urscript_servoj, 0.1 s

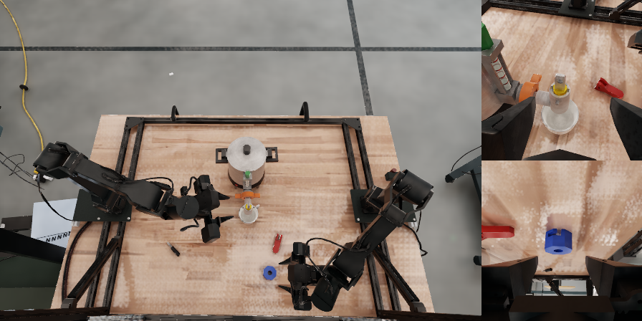R joints 51 105 53 -5 38 42, -237 -125 55, 6 74 -67, -100 7 -2, 61. L joints -13 83 56 -10 -26 -19, -63 45 202, 19 -82 -54, -98 -22 0, 55. Camera -313 0 1017, 45 1 -89, 0 -100 -1
servoj([0.8894, 1.8317, 0.9222, -0.0788, 0.6629, 0.7284]) # right
rq_move(60) # right
servoj([-0.2182, 1.4447, 0.9821, -0.1689, -0.4554, -0.3241]) # left
rq_move(78) # left

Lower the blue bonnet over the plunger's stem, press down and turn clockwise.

servoj([0.9061, 1.8433, 0.8922, -0.0361, 0.7019, 0.7884]) # right
rq_move(58) # right
rq_move(80) # left
